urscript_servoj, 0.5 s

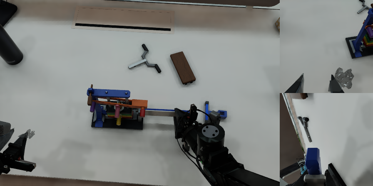R joints 25 106 39 42 -1 101, 416 -100 56, 79 40 -46, -50 0 -87, 20. L joints 2 46 42 -31 10 7, 287 286 209, 80 -14 -58, -18 -98 0, 32. Camera 149 0 765, 42 2 -91, 5 -100 0
servoj([0.4382, 1.8479, 0.6759, 0.7285, -0.0230, 1.7662]) # right
rq_move(199) # right
servoj([0.0327, 0.7954, 0.7353, -0.5336, 0.1678, 0.1257]) # left
rq_move(165) # left

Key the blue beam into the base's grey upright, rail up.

servoj([0.4080, 1.7957, 0.8823, 0.2262, -0.1090, 1.8367]) # right
rq_move(255) # right
rq_move(162) # left
